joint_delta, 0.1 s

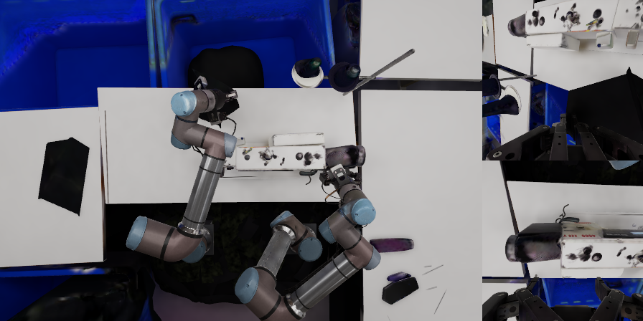R joints 45 -126 111 -94 -70 -42, 374 -337 409, 45 3 -89, -1 100 3, 87. L joints 71 -75 68 -109 -113 -35, 668 76 460, 26 -51 -82, -12 83 -55, 11. Camera 400 56 1696, 1 -1 -100, -1 -100 1

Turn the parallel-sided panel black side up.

L529480496534455561489
